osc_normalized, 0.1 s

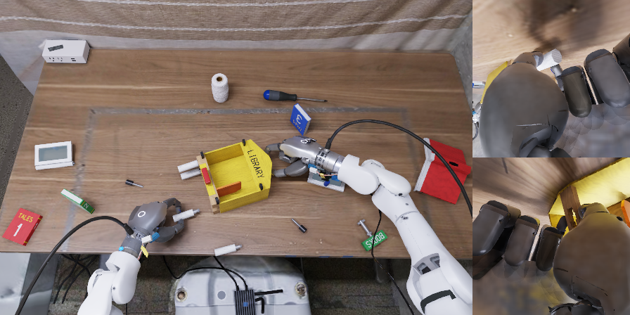R 545 -75 43, -20 67 -71, -96 -28 0, 20, tips -34 -151 231, -31 -177 232, -14 -149 134, 6 -152 126, 27 -156 120. L 401 179 30, 17 -47 -86, 94 34 0, 16, tips -37 154 229, -39 176 229, -9 137 133, 10 139 129, 36 142 125. Camera 108 25 1037, 43 -1 -90, -1 -100 0

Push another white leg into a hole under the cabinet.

[0.000, 0.000, 0.000, 0.000, 0.000, 0.000, 1.00, 0.000, 0.000, 0.000, 0.000, 0.000, 0.000, 0.000, 0.000, 0.000, 0.000, 0.000, 0.000, 0.000, 0.000, 0.000, 0.003, -0.018, -0.007, 0.001, -0.001, -0.007, 1.00, 0.000, 0.000, 0.000, 0.000, 0.000, 0.000, 0.000, 0.000, 0.000, 0.000, 0.000, 0.000, 0.000, 0.000, 0.000]
